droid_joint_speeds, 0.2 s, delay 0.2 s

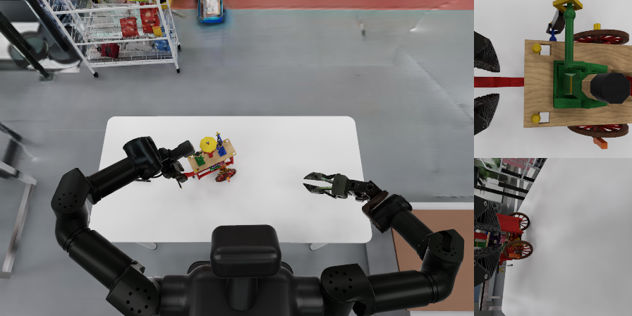R joints -65 -81 100 -94 132 26 -39, 412 -253 152, 29 82 -49, -96 25 -15, 17. L joints -99 56 -114 -104 64 51 -22, 457 244 97, 12 -23 -97, -89 -46 0, 28. Camera 29 1 1346, 37 1 -93, 1 -100 -1

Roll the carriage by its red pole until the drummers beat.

[0.00, 0.00, 0.00, 0.00, 0.00, 0.00, 0.00, 0.82, 0.06, -0.04, 0.00, 0.05, 0.00, -0.05, 0.03, 0.71]
